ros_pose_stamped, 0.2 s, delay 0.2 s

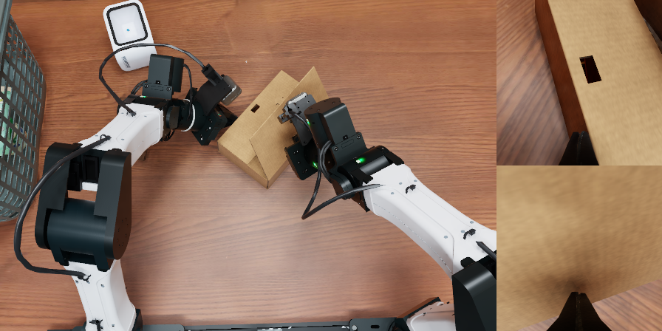R 353 -67 95, 53 30 -79, 51 -86 1, 0. L 420 58 53, 22 -71 -66, -83 -50 25, 0. Camera 31 32 901, 32 -1 -95, -3 -100 0
right_pose: {position: {x: 0.3534, y: -0.0674, z: 0.0950}, orientation: {x: -0.914, y: -0.250, z: -0.311, w: 0.079}}
right_gripper: {position: 0.0000}
left_pose: {position: {x: 0.4204, y: 0.0575, z: 0.0525}, orientation: {x: 0.817, y: -0.405, z: 0.284, w: 0.296}}
left_gripper: {position: 0.0000}

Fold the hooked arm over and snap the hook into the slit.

right_pose: {position: {x: 0.3580, y: -0.0635, z: 0.1043}, orientation: {x: -0.916, y: -0.237, z: -0.314, w: 0.082}}
left_pose: {position: {x: 0.4205, y: 0.0585, z: 0.0503}, orientation: {x: 0.819, y: -0.405, z: 0.281, w: 0.292}}
